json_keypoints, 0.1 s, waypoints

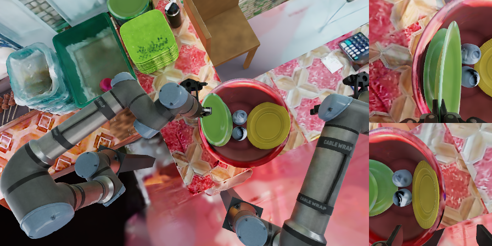R 520 -457 534, -8 31 -95, 31 -90 -32, 88. L 376 -35 477, 7 -24 -97, 31 -92 25, 5. Camera 219 -114 1382, 11 14 -98, 35 -93 -10
{"right": {"points": [530.4, -494.1, 647.7, 503.8, -409.2, 550.9, 536.8, -505.8, 516.9]}, "left": {"points": [366.8, -6.5, 593.1, 379.4, -46.2, 479.9, 371.8, -23.7, 473.8]}}

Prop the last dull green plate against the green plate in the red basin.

{"right": {"points": [531.6, -493.7, 647.8, 504.4, -409.2, 550.8, 537.3, -505.8, 517.0]}, "left": {"points": [381.4, -28.0, 533.1, 391.8, -66.0, 419.3, 386.2, -47.4, 414.4]}}
